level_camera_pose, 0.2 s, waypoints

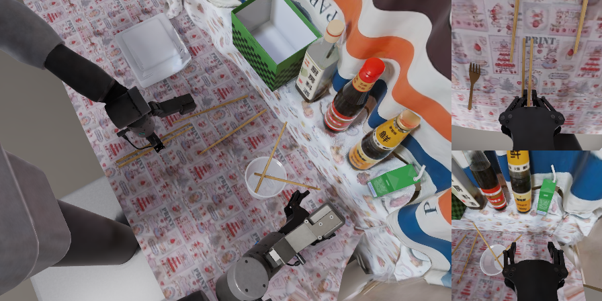R 192 708 100, 65 55 52, 61 1 -79, 72. L -184 920 318, 6 100 5, 51 1 -86, 11. Camera 940, 1 95 31, 100 -1 0
R548677275565555552561501421072 L454730329506600505551501414011

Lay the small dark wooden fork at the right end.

L453726330506600504552501414024
